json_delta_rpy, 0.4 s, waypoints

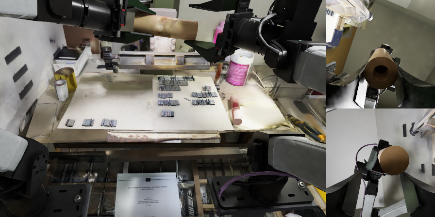R 237 -99 387, 75 66 -4, -10 6 -99, 70. L 270 0 374, 52 -79 -32, 39 -12 92, 43. Camera -252 25 544, 78 -11 -61, -10 -99 5

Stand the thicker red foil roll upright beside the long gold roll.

{"right": {"position": {"x": 28.1, "y": -107.3, "z": -46.5}, "rotation": {"roll": -27.2, "pitch": 12.7, "yaw": 0.9}}, "left": {"position": {"x": -4.7, "y": 134.4, "z": -32.0}, "rotation": {"roll": 28.7, "pitch": -8.9, "yaw": -0.5}, "grip": 0.00}}
